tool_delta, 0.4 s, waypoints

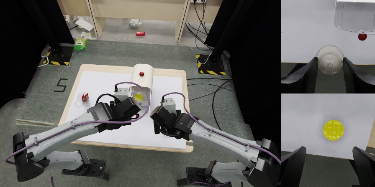R 133 748 282, -1 83 56, 99 -6 9, 78. L -80 687 304, 4 78 63, 100 -2 -5, 41. Camera 880, 1 84 54, 100 -1 0

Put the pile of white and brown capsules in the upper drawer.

R471516507506503499501 L525507495502497502489
